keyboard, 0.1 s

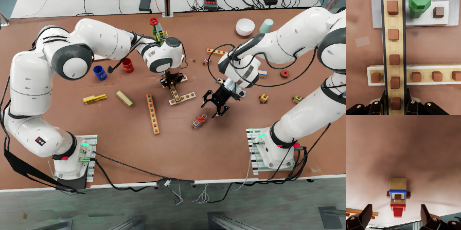R 180 966 426, -54 70 -46, 65 0 -76, 80. L -15 1004 616, -2 100 -1, 93 3 35, 32. Camera 1030, -1 92 39, 100 1 0

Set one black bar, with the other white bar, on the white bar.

R> x1 L> l1 x32
